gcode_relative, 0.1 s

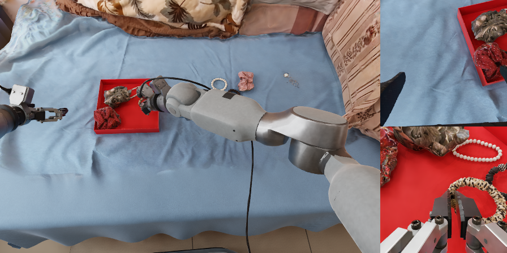R 607 158 36, 42 49 -76, 76 -65 0, 10. L 512 412 177, 63 -12 -77, -18 -98 0, 100. Camera 104 29 820, 46 -6 -89, -5 -100 4

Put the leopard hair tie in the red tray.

T1 G91 G1 X-1.1 Y1.1 Z-3.3 A0.1 B0.1 C-0.1 S0.0
T2 G91 G1 X0.0 Y0.0 Z0.0 A0.0 B0.0 C0.0 S100.4
